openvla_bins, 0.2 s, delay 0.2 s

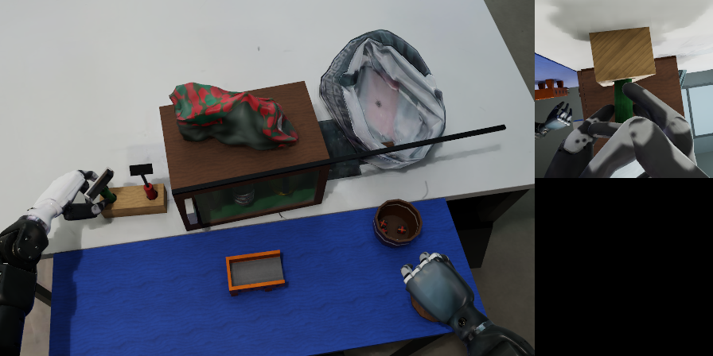R 276 176 900, -19 23 96, -79 -62 -1, 33, tips -74 87 152, -81 139 161, -83 101 130, -110 121 131, -97 103 84. L -320 33 987, 89 -2 46, -19 -93 32, 16, tips 65 100 153, 69 141 158, 74 111 130, 101 133 132, 88 112 84. Camera 957, 0 -46 -89

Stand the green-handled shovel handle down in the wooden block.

128 128 128 128 128 128 100 128 128 128 128 128 128 128 128 128 128 128 128 128 128 128 128 130 132 127 128 128 0 128 128 128 128 128 128 128 128 128 128 128 128 128 128 128
